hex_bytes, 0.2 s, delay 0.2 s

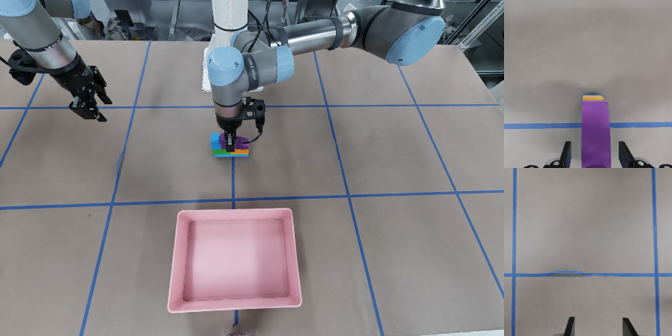R -399 513 408, 0 100 1, -4 -1 100, 60. L -39 625 383, 0 100 0, 3 0 -100, 60. Camera 707, 4 91 42, 100 -5 0

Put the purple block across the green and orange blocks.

8008008008008008005167E57A8645800800800509
